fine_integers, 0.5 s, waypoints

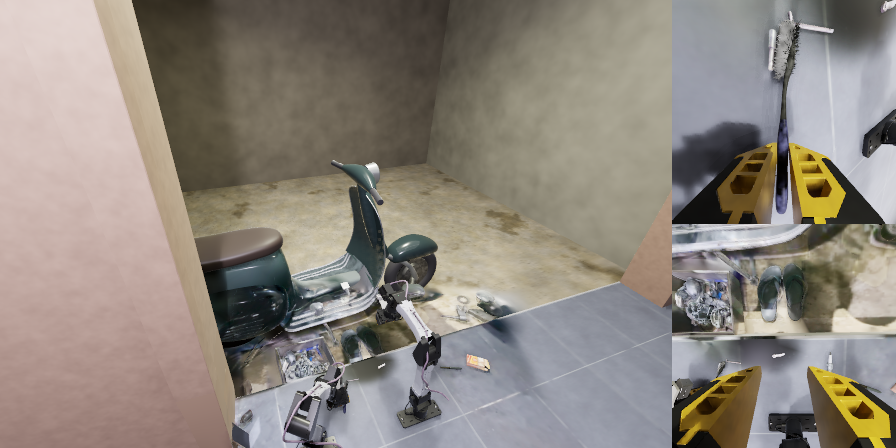R 336 -222 448, 36 0 -93, -1 -100 0, 46. L 148 62 209, 9 -50 -86, -23 -85 47, 10. Camera -652 376 1635, 83 -28 -49, -32 -95 0
33592,-22226,44782,-30884,175,-5743,4588,14782,6244,20882,26093,-2720,1931,979

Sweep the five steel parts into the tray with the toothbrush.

33601,-22229,44793,-30867,151,-5753,4624,19687,16966,19916,25256,-6743,658,0
